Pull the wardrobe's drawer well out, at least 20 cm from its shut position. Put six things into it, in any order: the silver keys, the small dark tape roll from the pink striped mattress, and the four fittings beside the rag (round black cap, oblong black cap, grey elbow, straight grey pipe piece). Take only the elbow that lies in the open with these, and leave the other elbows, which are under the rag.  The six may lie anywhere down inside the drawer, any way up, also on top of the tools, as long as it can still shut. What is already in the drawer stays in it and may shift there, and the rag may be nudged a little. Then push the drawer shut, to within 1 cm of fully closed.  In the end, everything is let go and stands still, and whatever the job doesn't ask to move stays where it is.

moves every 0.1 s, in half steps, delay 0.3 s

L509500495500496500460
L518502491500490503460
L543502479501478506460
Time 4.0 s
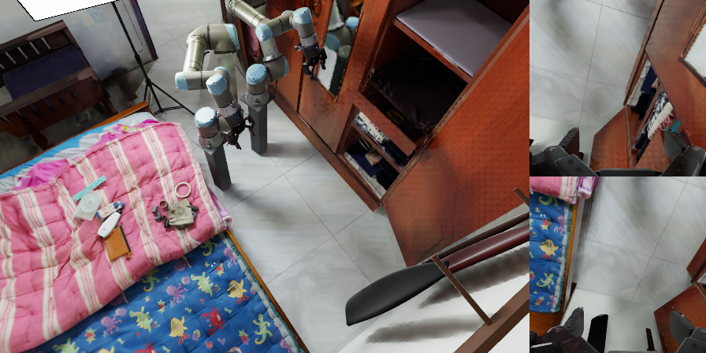C563 R482820454535588468565502576088 L570822554534589470565500576088

L563502471501468508460
L588502459501458511460
L601504454501450514460
L609504450503446515467
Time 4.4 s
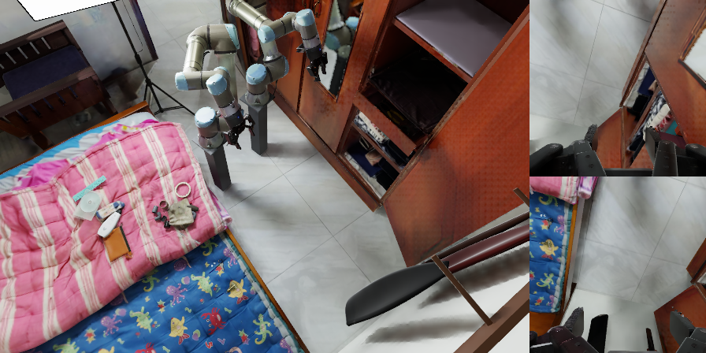C563 R482820454535588468565502576088 L576823551535590474556502583047

L609506450503444515483
L609506450503446515493
L609506450501446514500
L609506450503446515500
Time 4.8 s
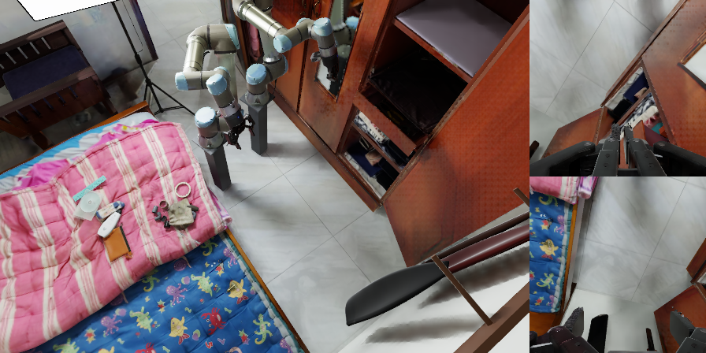C563 R482820454535588468565502576088 L595824542532594487526504596000

L607506449503446515500
L610508448503446515500
L613510448501446514500
L619518450500446513500
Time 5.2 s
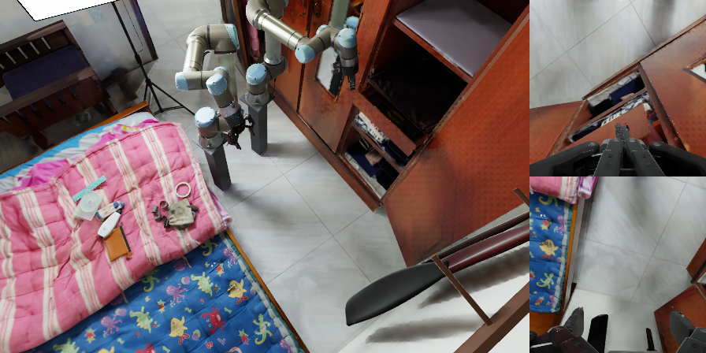C563 R482820454535588468565502576088 L615825533526597499492504600000

L626524451500446513500
L612534462500456510500
L597538471499466507500
L560550484499480504500
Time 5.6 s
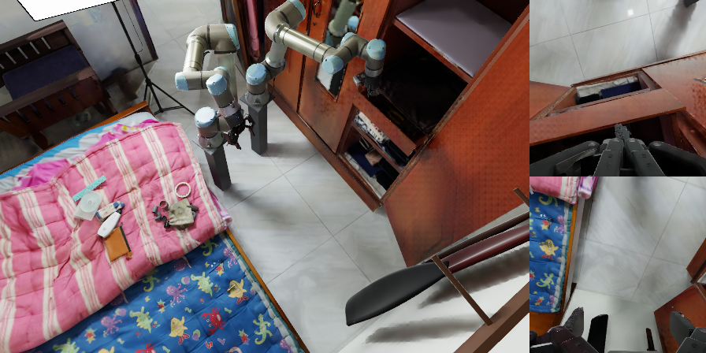C563 R482820454535588468565502576088 L636828524516598506458501591000

L540558489497488503500
L517566496
L507568498
L500556500
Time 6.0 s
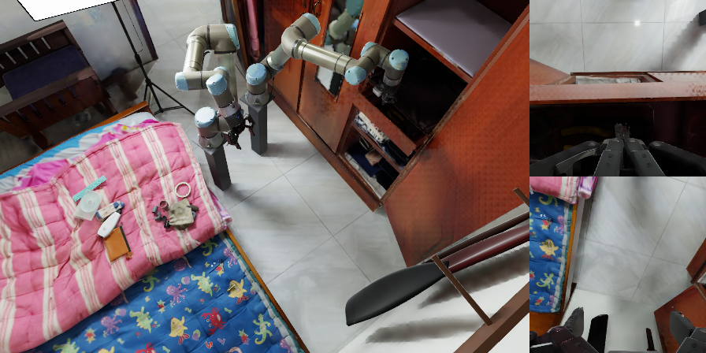C563 R482820454535588468565502576088 L650836520512599508444500583000

L500540500
L500520500
L500508500
hold
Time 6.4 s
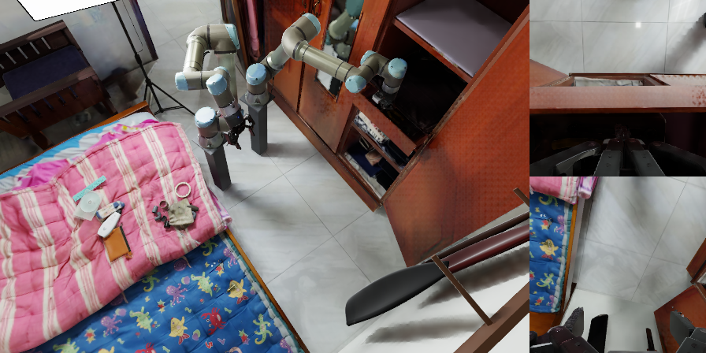C563 R482820454535588468565502576088 L651847520511599508444500583000

hold
L492498494
L486498489
L474500481
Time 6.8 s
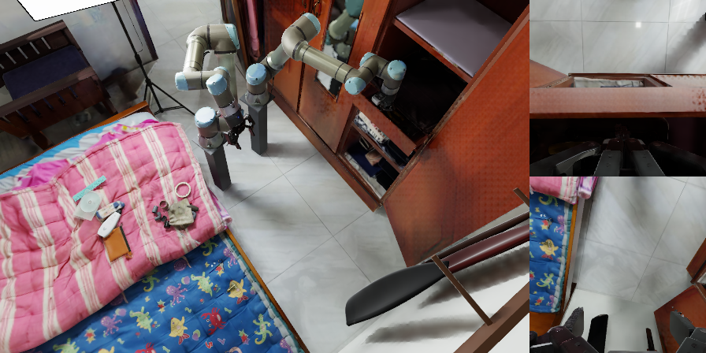C563 R482820454535588468565502576088 L651848520511599508444500583000

L468500479
L462500474
L460498472
L445500460
L431500451
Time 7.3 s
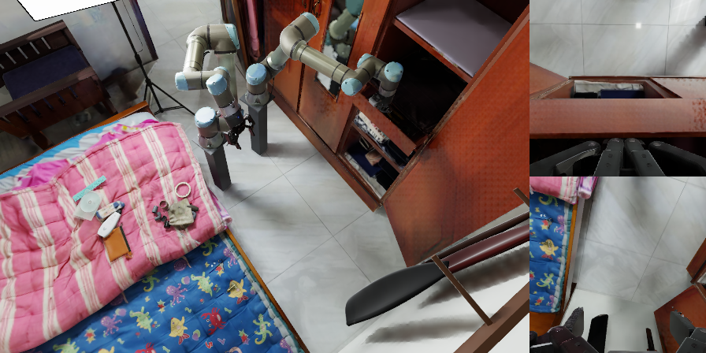C563 R482820454535588468565502576088 L645848516511599508443500582000

L413500439
L406500435
L401500431
L403500432
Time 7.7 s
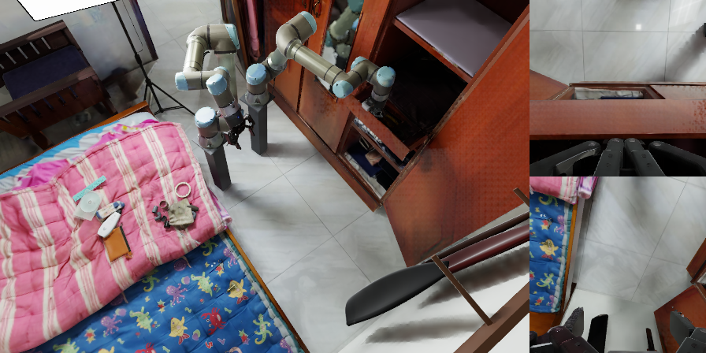C563 R482820454535588468565502576088 L634848508511599508443500582000

L415498440
L424498448
L448500465
L462500477
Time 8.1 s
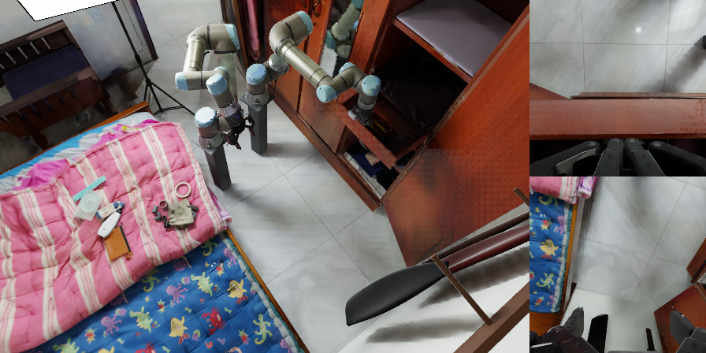C563 R482820454535588468565502576088 L617848496511599508444500583000

L485500490
L491500495
hold
hold
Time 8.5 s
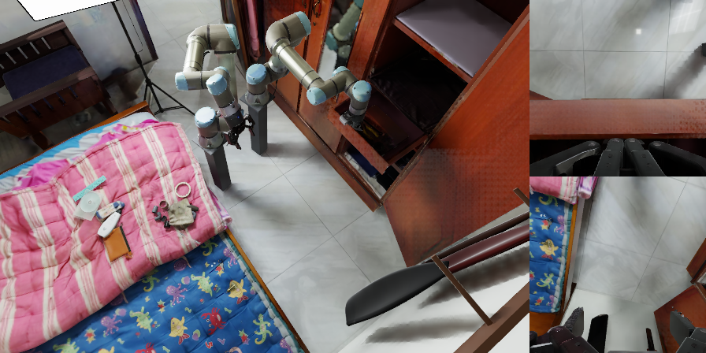C563 R482820454535588468565502576088 L609848491511599508444500583000

hold
R493508496502498501494 L500488500
R482518493502496501494 L502478501
R459542484503492505495 L504444501
R443560478505490507500 L507422504
R421582471507486511500 L502404517498502496500
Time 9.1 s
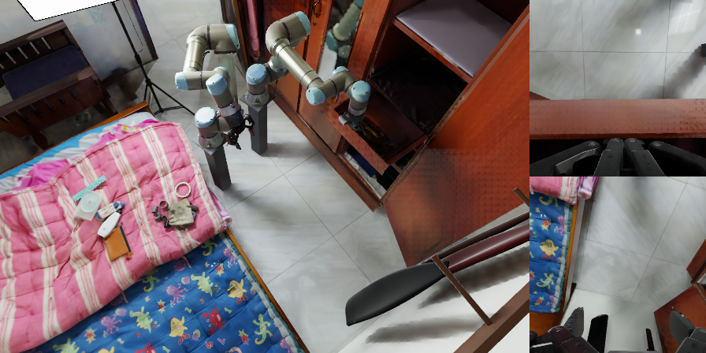C563 R481821453535589469564502577082 L609846491511599508444500583000

R409594466508484512500 L493408530497504495500
R398602463508482515500 L473428561490508490540
R396604463510482513500 L458444579485512487540
R394604465510480513500 L440466606480516483540
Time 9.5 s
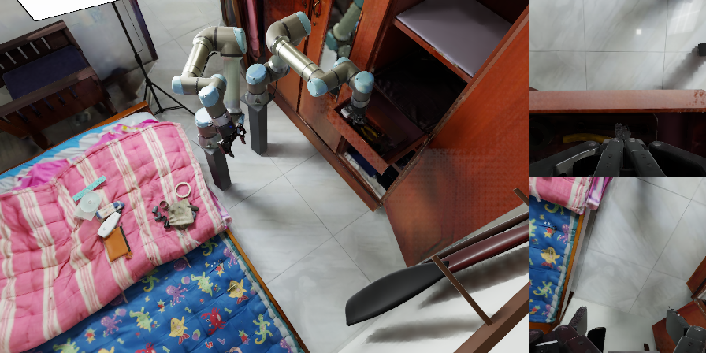C563 R468834448532591475557503582082 L609831494513599507444502583000

R395604467510480513500 L436470615480518481540
R394602472507480514500 L430476622480520481540
R392600473507482514500 L432476620480520481540
R389600478505482512500 L430476619480520481533
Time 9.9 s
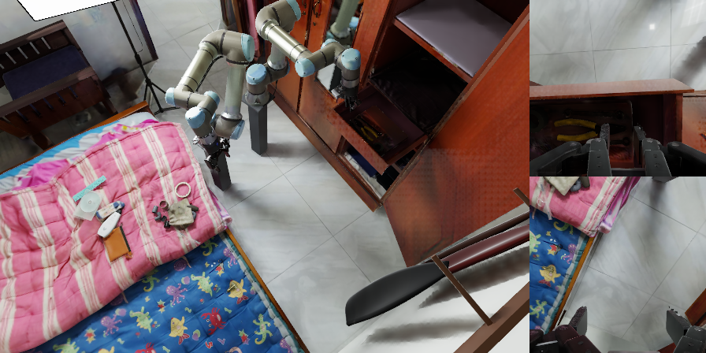C563 R449853442526595484546502589082 L600823511522597494453516587041

R389600481505482512500 L429476620478520479520
R387600487505482512500 L430476619478520479507
R387598489505480512500 L432476617478520479500
R384596495507480511500 L440478604481516482500
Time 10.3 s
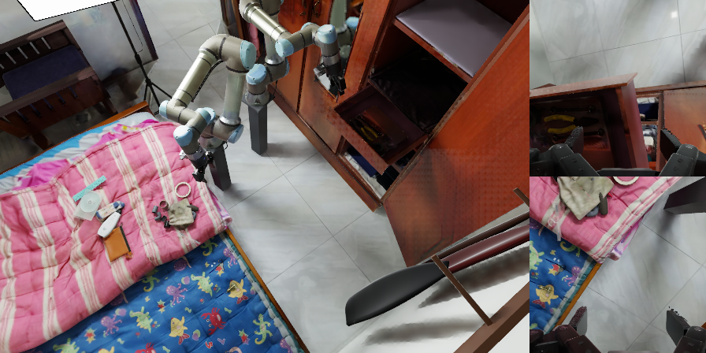C563 R429871438520598490536502593082 L587818533532592478467532589087

R383596497505480509500 L447482589483514486500
R382594501502482510500 L466488560489510491500
R382594504502482510500 L477492541492508494500
R382592511502480510500 L492496516
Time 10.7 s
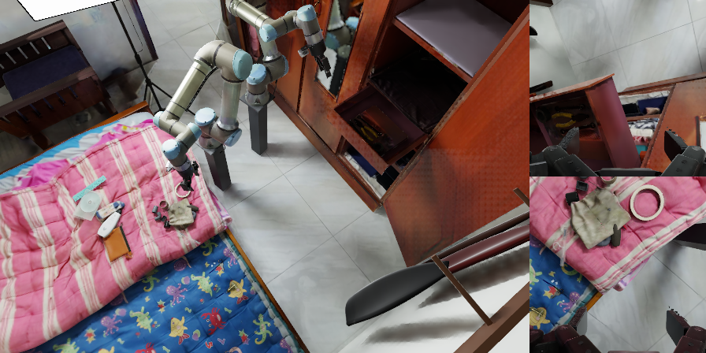C563 R408889436514599496524501597082 L575814552539584463482547587088

R380592513502480510500 L496500507
R381590516501480508500
R381590516501482508500
R388596516502482507500
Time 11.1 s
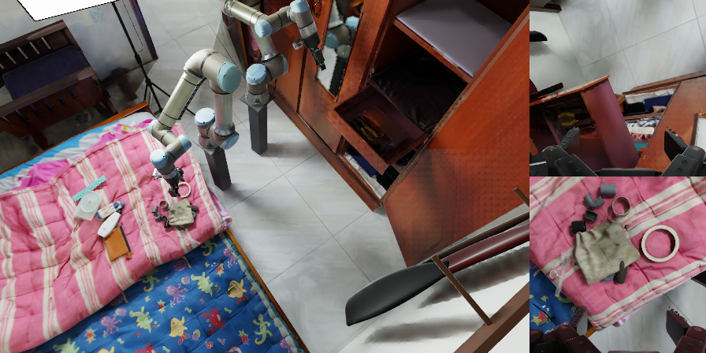C563 R386906437508600498511501599082 L572813557540582459486550585088

R394604516502484507500
R407616512503486505500
R416622508501488506500
R439616504500492503500
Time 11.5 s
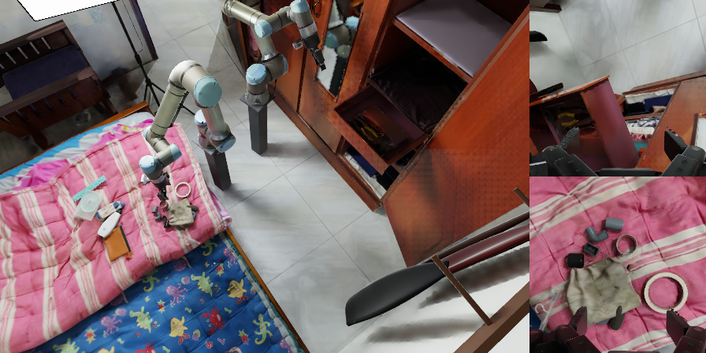C563 R366923440503600499500501600082 L572813557540582459486550585088

R458606504
R477574502
R486552501
R493520499
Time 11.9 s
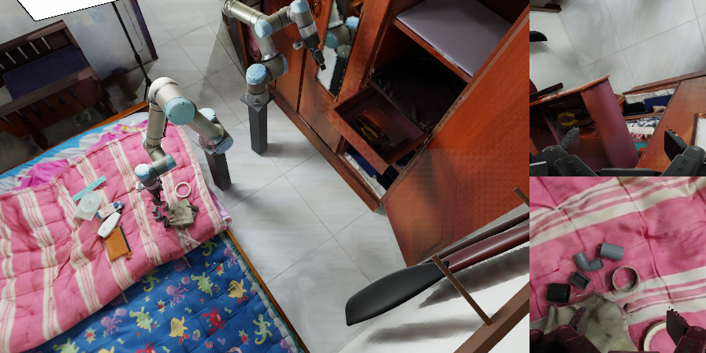C563 R354944441501600500494500600082 L572813557540582459486550585088

R497510500
hold
hold
R497508500502498501480
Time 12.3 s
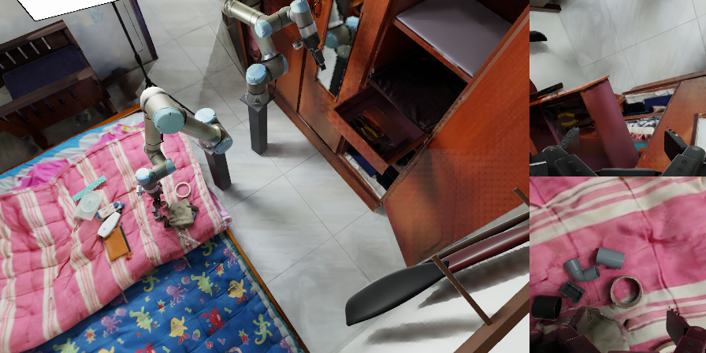C563 R352951441501600500494500600082 L572813557540582459486550585088

R496516502502498501480
R492538504500498500481
R491552505
R491560505
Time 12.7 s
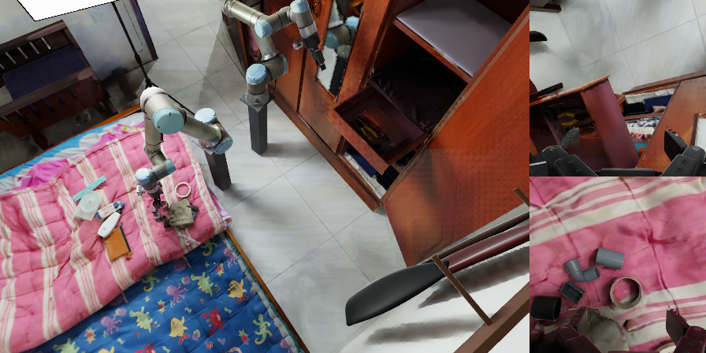C563 R352952441500600501494499600066 L572813557540582459486550585088

R493554502500498500500
R497550500
R497548500
R499540502
